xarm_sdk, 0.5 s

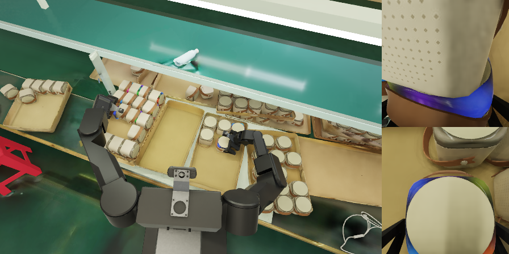R 467 -229 65, 11 52 -85, 97 -22 -1, 99. L 618 493 164, 36 3 -93, -89 29 -34, 91. Camera -130 -40 1279, 50 3 -86, 6 -100 0
right.set_servo_cartesian([466.7, -229.4, 64.9, -179.0, -32.3, 76.6])
right.set_gripper_position(840)
left.set_servo_cartesian([618.0, 493.4, 163.9, -160.0, 7.5, -105.3])
left.set_gripper_position(771)

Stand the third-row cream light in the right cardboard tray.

right.set_servo_cartesian([464.3, -225.3, 136.5, -179.1, -34.5, 77.6])
right.set_gripper_position(850)
left.set_servo_cartesian([594.2, 505.3, 252.4, -159.6, 6.9, -104.8])
left.set_gripper_position(426)
